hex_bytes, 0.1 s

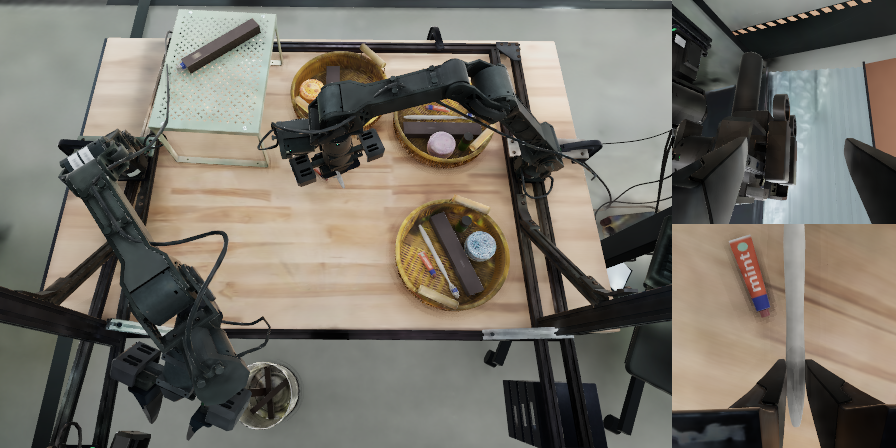R 5 781 404, 1 100 8, 93 -4 36, 10. L -233 636 -74, -31 60 -74, 93 2 -37, 56. Camera 854, 0 94 34, 100 0 0

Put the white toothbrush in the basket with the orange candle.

7FD8127C0800800800FFF8008008008008008004CA
